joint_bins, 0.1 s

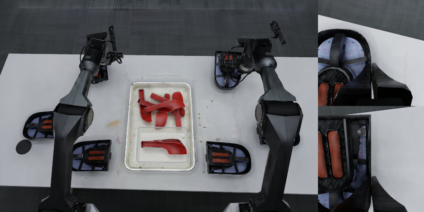R joints -5 138 -121 -3 61 6, 544 -337 56, 24 -9 -97, -16 -99 5, 2. L joints -6 148 -140 9 62 -27, 600 239 54, 40 11 -91, 21 -98 -2, 2. Camera 1 -2 856, 43 1 -90, 0 -100 -2

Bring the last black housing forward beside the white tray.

128 128 129 128 127 128 0 128 127 130 127 126 128 0
